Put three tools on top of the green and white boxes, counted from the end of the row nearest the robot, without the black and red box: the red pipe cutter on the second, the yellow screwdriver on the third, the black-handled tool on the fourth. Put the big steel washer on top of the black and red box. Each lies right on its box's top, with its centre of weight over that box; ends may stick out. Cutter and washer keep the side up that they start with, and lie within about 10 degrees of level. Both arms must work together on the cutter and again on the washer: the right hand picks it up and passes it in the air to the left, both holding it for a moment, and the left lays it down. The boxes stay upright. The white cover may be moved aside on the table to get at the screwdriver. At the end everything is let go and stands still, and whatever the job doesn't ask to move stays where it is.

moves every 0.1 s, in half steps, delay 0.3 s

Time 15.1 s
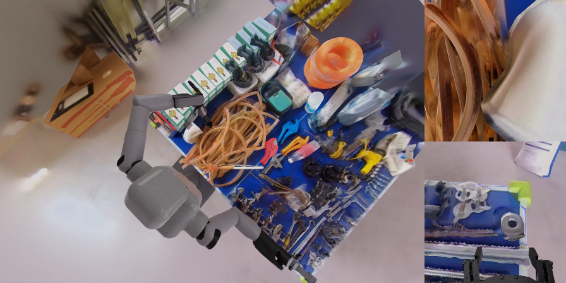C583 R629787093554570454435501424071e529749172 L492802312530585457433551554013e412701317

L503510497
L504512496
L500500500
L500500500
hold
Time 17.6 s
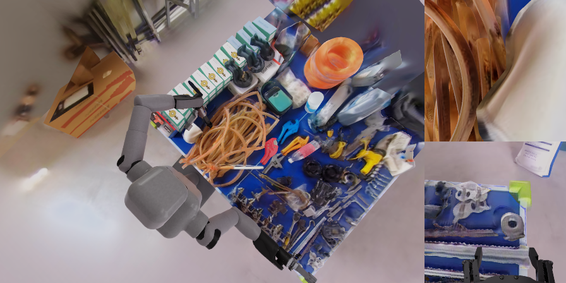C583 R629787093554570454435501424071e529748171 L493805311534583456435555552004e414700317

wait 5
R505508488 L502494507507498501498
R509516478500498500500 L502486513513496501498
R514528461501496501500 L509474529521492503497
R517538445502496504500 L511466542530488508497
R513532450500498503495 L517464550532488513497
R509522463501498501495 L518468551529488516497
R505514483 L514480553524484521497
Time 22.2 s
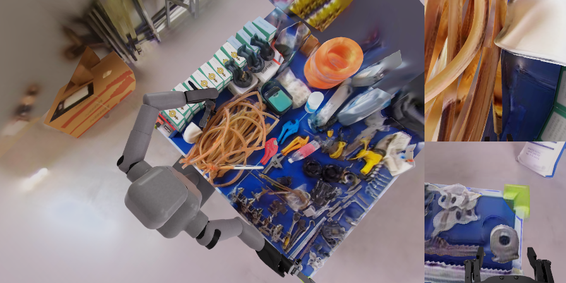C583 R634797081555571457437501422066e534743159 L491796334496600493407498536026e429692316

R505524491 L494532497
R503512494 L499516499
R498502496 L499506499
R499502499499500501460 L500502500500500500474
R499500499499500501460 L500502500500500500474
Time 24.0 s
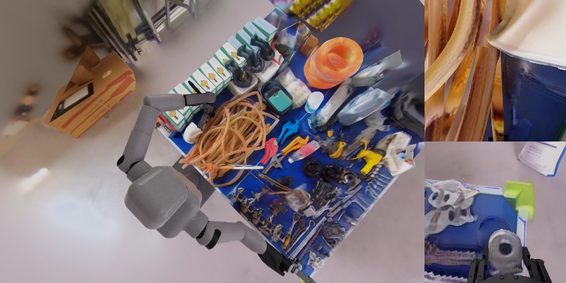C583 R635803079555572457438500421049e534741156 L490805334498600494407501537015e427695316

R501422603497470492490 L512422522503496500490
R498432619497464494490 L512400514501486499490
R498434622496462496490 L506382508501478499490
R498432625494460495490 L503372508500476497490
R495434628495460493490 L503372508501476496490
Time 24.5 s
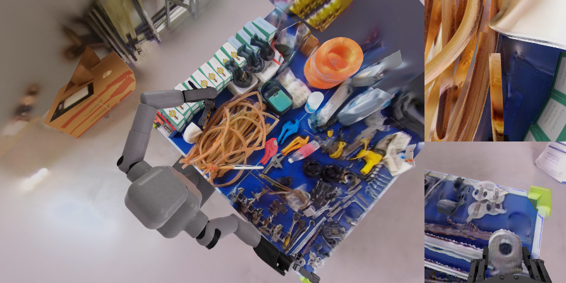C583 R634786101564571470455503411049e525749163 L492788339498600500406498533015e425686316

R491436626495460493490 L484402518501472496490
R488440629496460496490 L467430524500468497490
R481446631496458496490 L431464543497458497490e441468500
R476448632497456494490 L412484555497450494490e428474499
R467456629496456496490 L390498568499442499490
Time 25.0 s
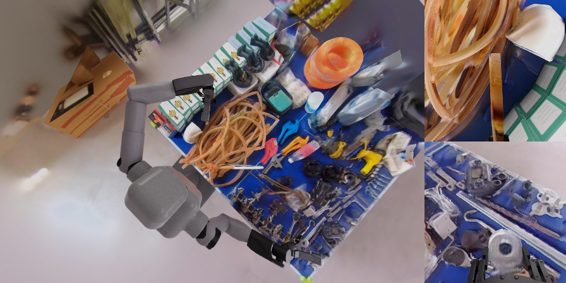C583 R633770135573568494490502401049e513754161 L488763343499600499400499508015e415675317

R463458628496456496490e479498473 L393498565497442497490
R458464627497454497490e484496472 L393500562496442496490
R456466627498454496490 L393500562496442496490
R451470623497456497490 L408500554497450497490
R446474626497454497490 L425500548497456497490
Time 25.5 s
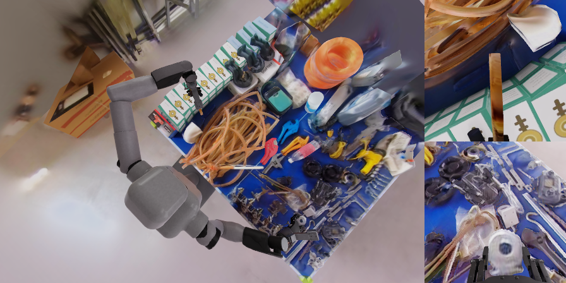C583 R625761167572566521526502403049e507755155 L466762356502600497407501464015e399673317

R441478625497454497490 L453514531497472497490
R438482622497454497490 L471526520499484499490
R435482622499454499490 L488530505499494499490
R435482622499454499490 L496528502
R437482624498452496490 L500516500500500500514
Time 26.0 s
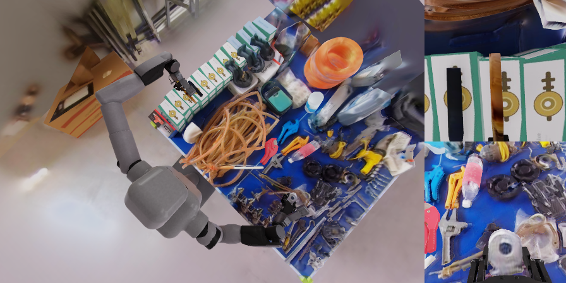C583 R610755203557565551566502425049e507752148 L447766368505600496426501432015e388675315

R437480624500452497490 L501504499500500500513
R445482609500460497490 L501500499500500500511
R454484596500466497490 L500502500500500500505
R467488567500474497490
R482490541500484497490
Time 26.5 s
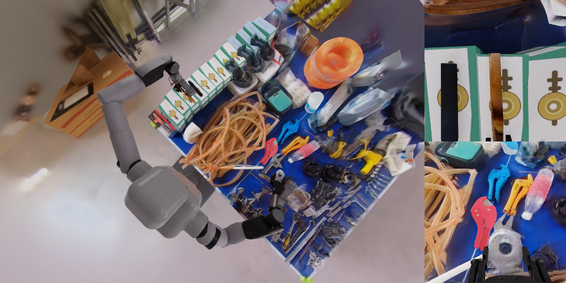C583 R593752233532565569590501456049e515749146 L447769368506600496427501432024e388677315

R495494517499494499490
R499494507
R501496501
R503496500
R503496500
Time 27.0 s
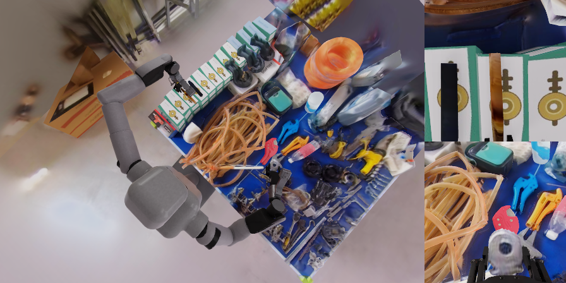C583 R588751243524565572595501468049e521747148 L447769368506600496427501432026e389677316

R501496499
hold
hold
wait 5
R488500511500494500490 L501486499
R478500521500488500490 L503470497
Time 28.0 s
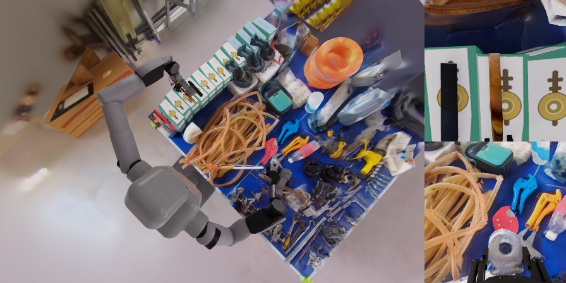C583 R588750243524565572595501468049e522746148 L447769368506600496427501432026e388676315

R450500544500476500490 L514448488498500496500
R430498563497466500490 L523434480495500493500
R412498577496456499490 L548442449489498485508
R408494584496452499490 L568456424483496480508
R402496584497452500490e565464526 L576466407478498477512
R402494584499454499490e566462535 L580468402478498477508
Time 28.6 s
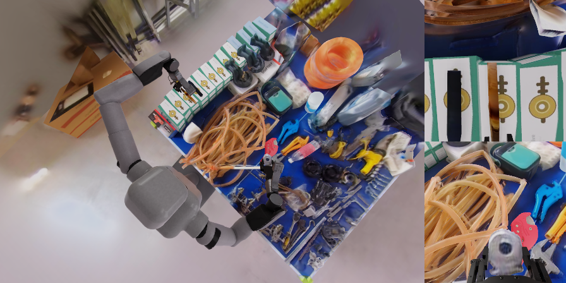C583 R573750255506566575600500492049e528744150 L451759362510599492428501431029e386674314

R403500574496456496490 L581472401479496476512e490496496
R398498575496454496490 L581472398477496474508
R395496572497454497490 L576472401478498477511
R392494569499456499490 L578472401478498477508
R386496567499458499490e535470578 L578472398478498477512
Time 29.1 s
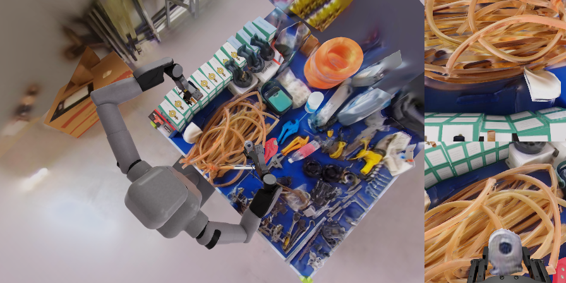C583 R547750275475569568594500534049e541737160 L472752337531591472431502428046e383674313

R383496564499460499490e531466579 L577472397478498477508
R395500554498464496490 L572476406479498478510
R401496550500464497490 L565478413481498480507e506528505
R430498536499474499490 L545484438485498487506e504526504
R456496525500486500490e513472536 L528488458490500491500
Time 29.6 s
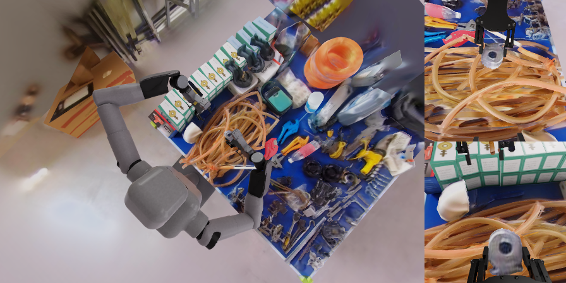C583 R518751290453571553575500566049e548731178 L492745312550575457434501425062e384677314

R484498512e515476513 L513492482
R502502504 L504494493
R506500503 L503494500
L503494500
L503494500
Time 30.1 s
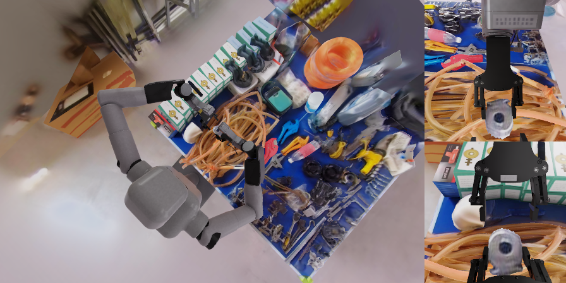C583 R507750295446571546566501575049e549728188 L499744303555568452435499424067e385680315

L503494500
L501494499
hold
hold
hold
hold
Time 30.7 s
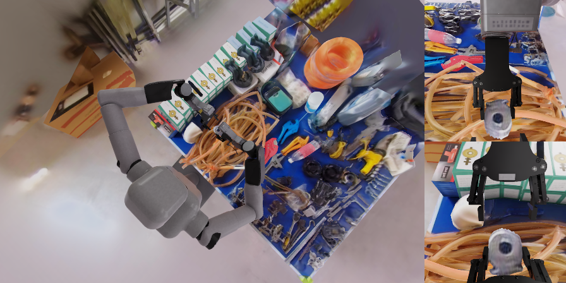C583 R508750296447571546566500575049e549728188 L499743303556568452435500424067e385680315

L505508494
L512516489
L519528479501504501500
L523534472
L520532475499504501500
L515526481
L510516492500502500460
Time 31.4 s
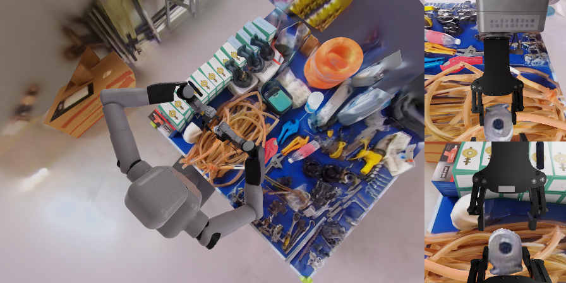C583 R508750296447571546566500575049e549728188 L503747300555568452434501425067e388681316

L501508499500500500460
L500504503501500501460
L499504501501500501460
L499504501500500500460
L499504501500500500460
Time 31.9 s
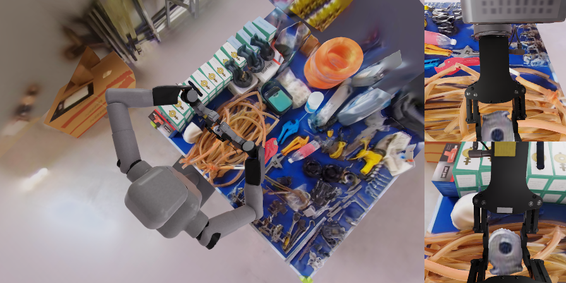C583 R508750296447571546566500575049e549728188 L505750297554568450432500426050e391682317

hold
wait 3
R500500500500500500517
R500500500500500500517
R500500500500500500515
L503496500
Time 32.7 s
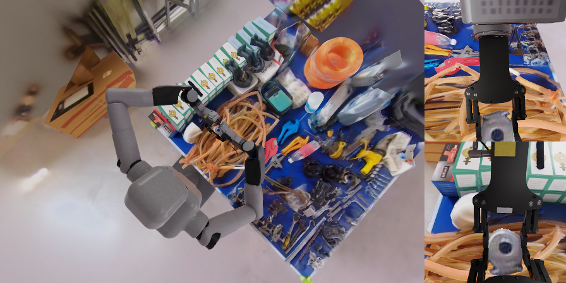C583 R508750296447571546566500575050e549728188 L505750297554568450432500426050e391682317

L503494500
L503496500
hold
R507490493 L491492510
R515478486 L480488519
R542472468499510499500 L440492527
R564474453494520497500e529464438 L408496527
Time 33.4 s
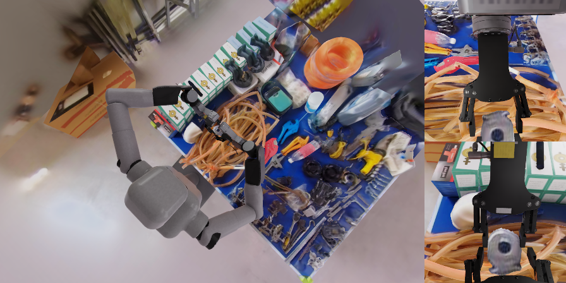C583 R508750295447571546566500575065e550727186 L504750297554568450432500427050e388682316

R593496439490536496500e525468410 L382504520499500501490
R614516430488550492500 L375508513
R614526425487554494500 L370510509500502500490
R608528422486552495500 L370508509
R609530424484554497500 L370508509
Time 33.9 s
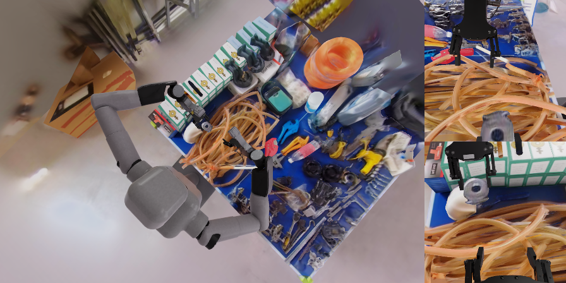C583 R527746284462575554583502556065e554722173 L480750304553568450432500427050e372683308

R608532425486554498500 L370510512499500499490
R604542427486556498500 L370512512
R611554425483558495500 L372518516
R607572427483560495489e486480450 L375530519500498500490e466472451
R603586431484560499489 L374540521e484442472
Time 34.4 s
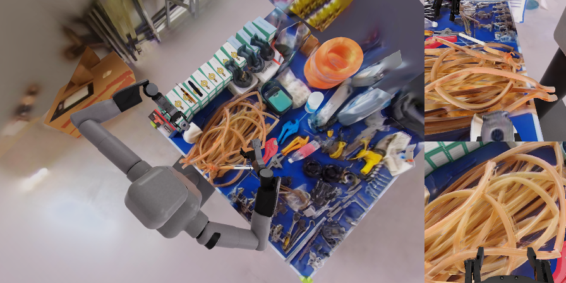C583 R555752267492581558599503510065e551721153 L446753306552568448429500429050e352686292

R582604445486558504481 L376564518e498452493
R566616454489556506487 L378584519497500506490e505472507
R548614465493548507483e478538504 L419576513497498506490
R545606471493544507489e489520506 L461558505
R535576473492530503490 L482554500
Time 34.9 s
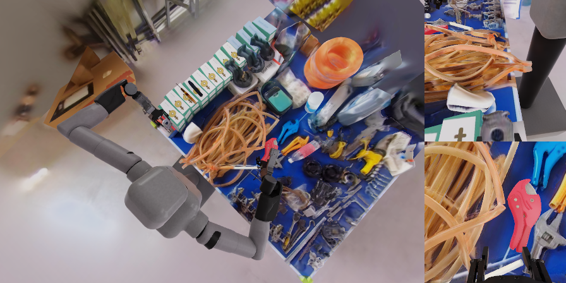C583 R580773252522587544590499457045e547722146 L418764311552568449429501429050e346683284

R518546489497518503495 L490552499
R505522494499508501500 L496546496
R498512496e514480496 L496538496
R496506499e515476495 L498522496499502501514
R504500496 L498508496499502501513
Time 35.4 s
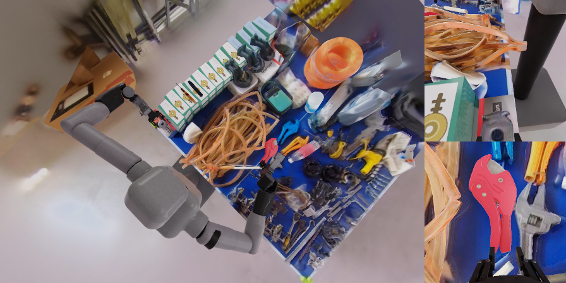C583 R589788247529589535577500436031e544728148 L413776312553568449430501429050e349683288

L499504499499500501510
hold
hold
L498502496
hold
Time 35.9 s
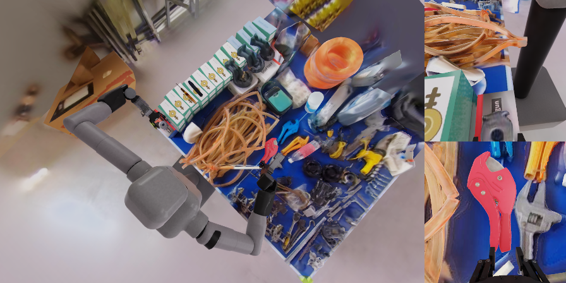C583 R588789247529589535577500436030e545726148 L413779312552568449430500429060e350685290

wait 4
R504512504497500503500 L497486500
R509524505493500507500 L494470503
R515544511488498511500 L495434512500498497500
R521558516486498512500e521502560 L495408514
R512552514492500509500e520492540 L512410516498490490500
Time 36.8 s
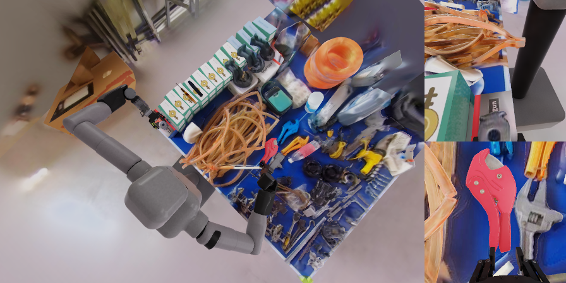C583 R589791247527591533577500436030e546726149 L412778312551568448430498429060e350684289

R509536505 L525428509492482488500
R503528503 L558448507489478482500
R499526501 L594452515492474476500
R499514501 L617456514493474472500
R499506499e511484499 L622458514494476471500
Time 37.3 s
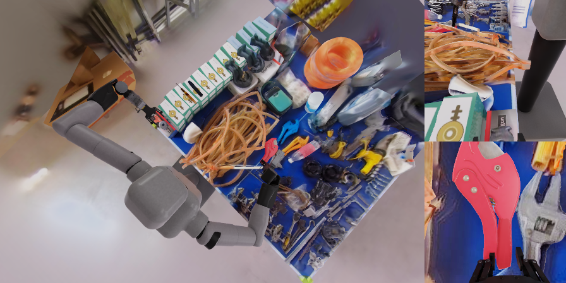C583 R591804249520594527578501437030e549726158 L418757315564560452440501420060e347676285

R497506497499500499470e513480498 L615464510496478472500e511510518
R500504494497498500470 L607466510496480475500e512510519
R497504497497498500478 L572476503495488482496
R497504497497500500478 L547484499497494489500
R497504497499500499478 L521492503500496494500
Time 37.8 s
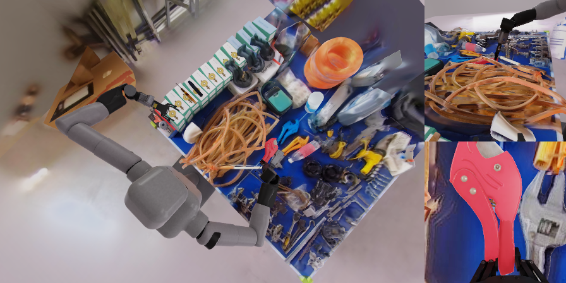C583 R592805250521594527577501437023e550725158 L445748319585541466459509409060e348678287

R497504497e504492498 L510494501
R497504497e504492498 L503496503
R497502497 L503496503
R496502499 L501496501
R496504499 L501496501
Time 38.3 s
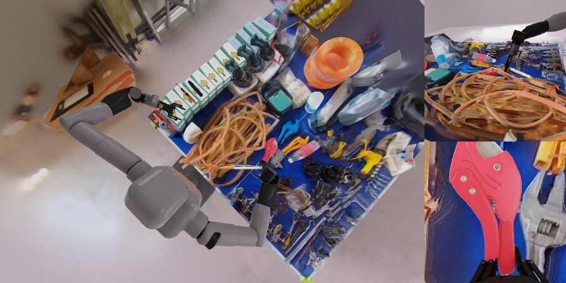C583 R592805249522594527578500437023e551724158 L453746319589534469464509407057e349679289

R497504497
hold
R500488500 L514500496501498499500
R500474503 L525504493503496497500
R509440511 L550512480504492493500
R520410523 L571518472507488490500
R533394538508502494490 L582518460506490487500
R538394545510502495490e525462520 L583516462506490487500
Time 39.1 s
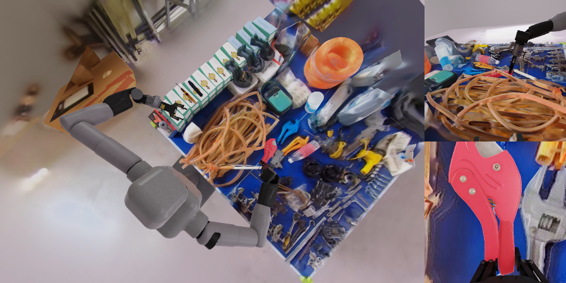C583 R590802248519595524578500438023e552722159 L459746320591532475470514406057e350681290

R542398552508500497490e527460533 L583518462505488488500
R552400553505500494490 L583520462505488488500
R556408561507502493490 L584520460505488488500
R549414568510502495490 L586520462508488488500
R552424571508502497490e520460564 L586518462508488488500
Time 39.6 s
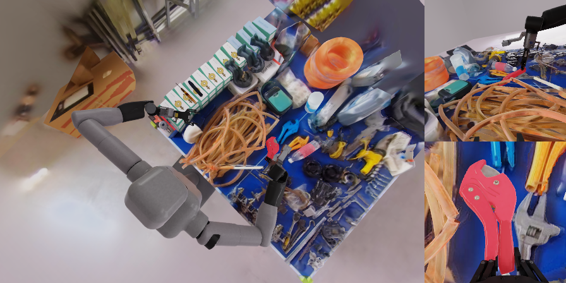C583 R597781255520595525578500438023e556716165 L480750313597523489484524404057e355690295

R555428571507502495490e523442567 L586520462505488488500
R547414553505500494490 L586520462505488488500
R533398538507496495490 L584522463506488487500e558596501
R506384529506486497490 L582522466506488487495e561598493
R490374520504478496490 L579522472505486488495
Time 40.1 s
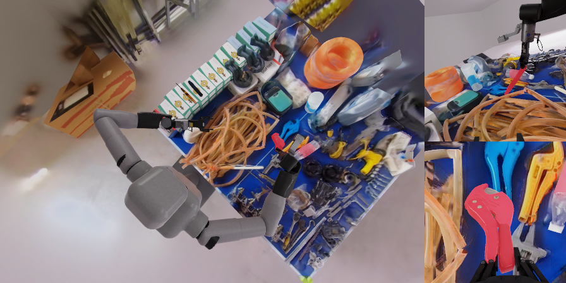C583 R607767269521594526579500438023e560705177 L502754305599512504500533406057e366708301

R467372524507468493490 L558516477504490493500
R449378532507462493490 L540512482501494496500
R428398538505460494490e490398499 L517510493
R420410541505460494490 L506508497
R405430546506462497490 L499506501
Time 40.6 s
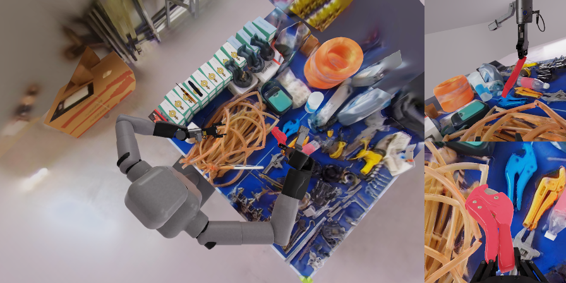C583 R598744274512594532591502459023e563682178 L519757299599503514512537408053e379725300

R398448548506464497490 L499506501
R392462548506464497490 L500504500
R389468548504466498490e487464526 L500504500
R393470549506468500490e484460529 L499504499
R399470546506470497490
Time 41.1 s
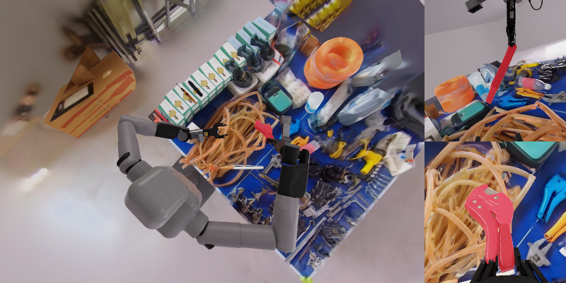C583 R574733282502594534600501491023e560668181 L519758299599503514512537408053e381727300

R429476533506480497490
R452478527504486498490
R478480518506492500490e490474508
R491480513506496500490e492478500
R503482508
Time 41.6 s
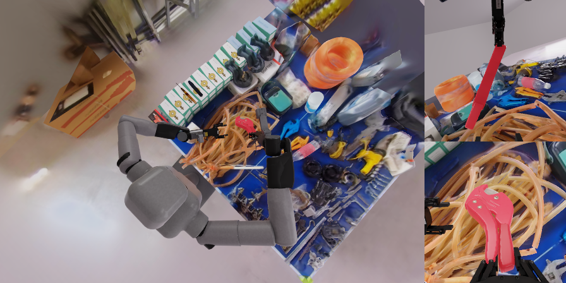C583 R554731289495594534599501511023e558663187 L519758298599503514512537408053e381727300

R502484510
R499484510
R499484510
R498488509
R499492507
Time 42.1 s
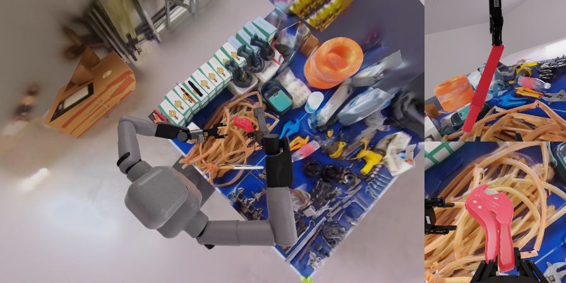C583 R552730290495594534599501513023e557661188 L519758298599503514512537408053e381727300

R499496504
hold
hold
hold
L503496508507500501500
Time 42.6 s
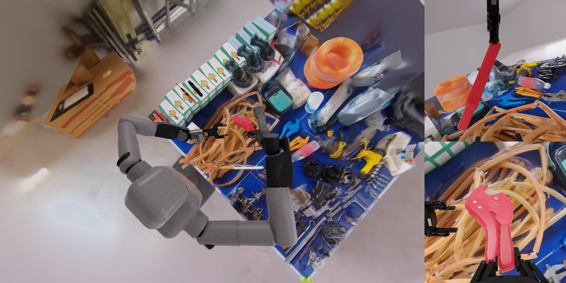C583 R552728291495593536599501513023e557660188 L519758298599503514512537408053e381727300

L508492515514500502500
L519480536527500503510
L527472551538502505510
L538470553536500505512
L543472547531498504507
L554480530518500500500
L560488520508500500500
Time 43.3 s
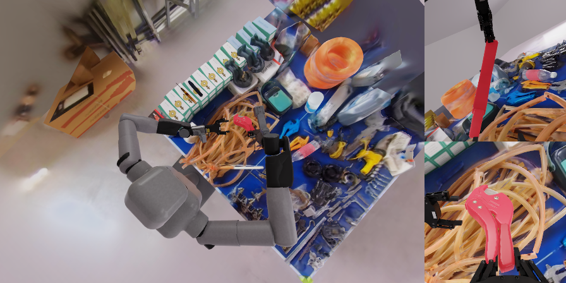C583 R552728291495593536599501513023e557660188 L524755307599504515509559420064e385726302

L553494510
L543494506e532520494
L523496504500500500460e517514493
L507496501499500499460
L500500500499500499460
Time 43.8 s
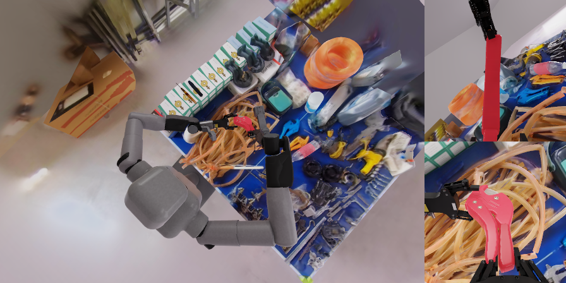C583 R552728291495593536599501513023e557660188 L536753312599504515509566426067e393727304

L500500500499502499464
L500498500500502500476
L500498500500500500481
L501498499500500500481
L501498499500500500480
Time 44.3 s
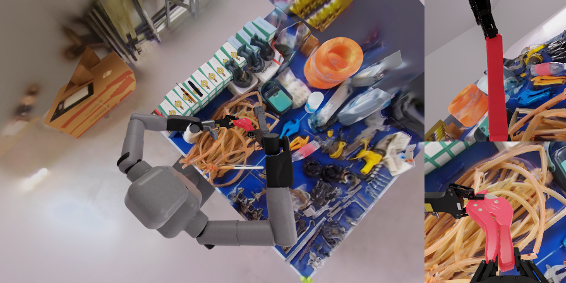C583 R552728291495593536599501513023e557660188 L537753312599503515509566425021e395729303

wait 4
R501500499500500500514
R501500499500500500513
R501500499500500500511
R500506497 L500492503
R500506497 L500492503
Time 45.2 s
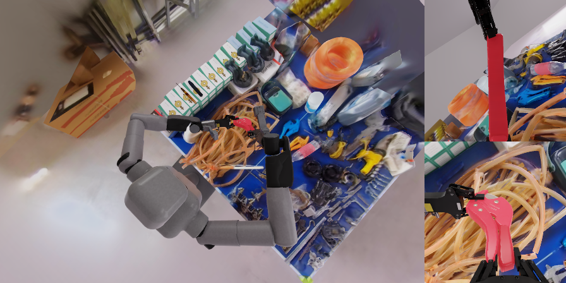C583 R552727292495593537599500513033e557660188 L537754312599505515508566425020e395729304

R500504497 L500492503
R500504497 L500494503
R501490493 L501496501
R502476489
R513448474506504500500
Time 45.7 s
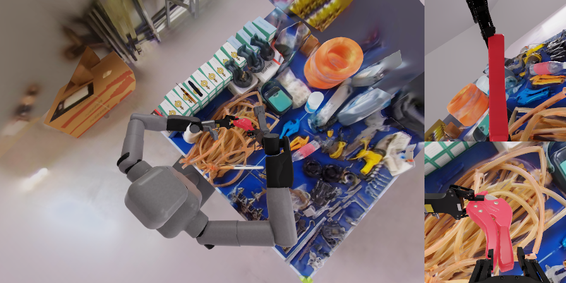C583 R552728292495593537599500513034e557660187 L537754312599504515508566425021e395729303

R522430461513506501500e492466431
R548428441530512500500e498492377 L488494505503500500490
R573434423542518498500 L474488511506500500490
R572446420544520502500 L440476524513498498490
R566450427540518504500 L414468533520498499490
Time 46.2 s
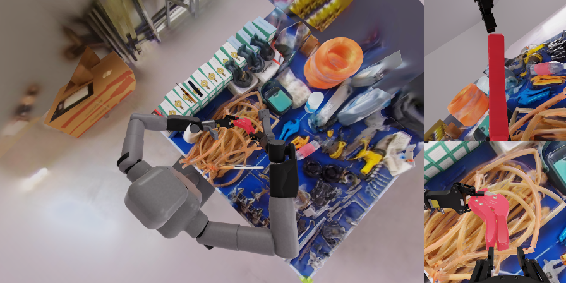C583 R555718285495590543599501510034e556658177 L537753312599504515509566426021e393728304

R544464448527512503500 L392474542529494504490
R527478467517508502500 L381482546533490508490
R511488485508504500500 L375494543539484514490
R503494494 L370504542542480516490e411434471
L370510539542480516490e422432467
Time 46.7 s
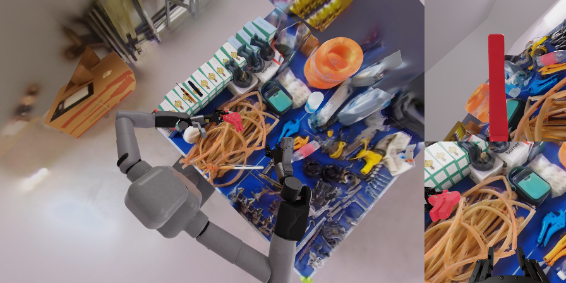C583 R571707269502573568600500496034e555671146 L518746320598501518511578439021e379718304

L369510544542480516490
L372512546538480518490
L374514548533480517490
L374514550526482513490
L374518553520482513490
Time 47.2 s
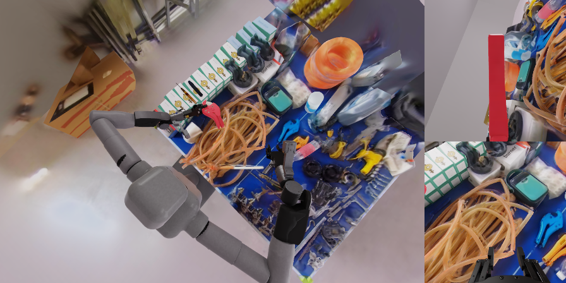C583 R571706268503571570600500495034e554673143 L483745333593501537507597478021e359699298

Re496488499 L371522559515482513490
Re496486499 L373520560512482511490
L373520566505484507490
L376520566499484507490
L375520570499484507490
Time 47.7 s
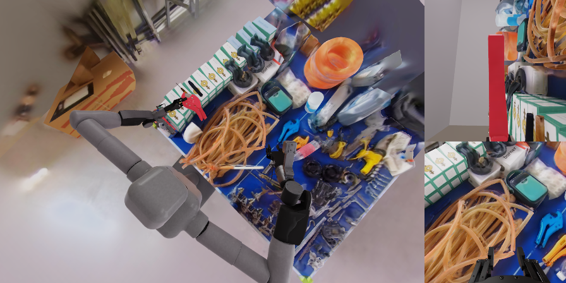C583 R572706268503571570600500495034e554672143 L453746346586500550501600497021e352684293

L376518569499486504490
L393530559499486504490
L408540549499488507490
L449560524499494504490
L476570508
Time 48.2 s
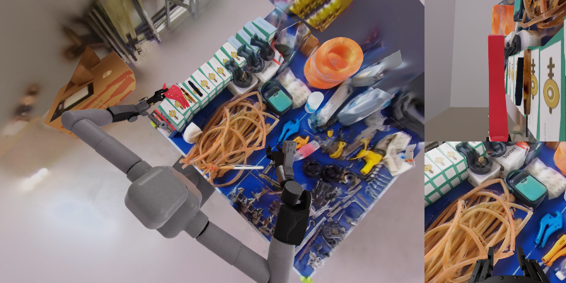C583 R571706268503571570600500495034e554671143 L427750361581503559501600495021e352680292

L494562497
L493544499
L493528502
L494526500
L493516502
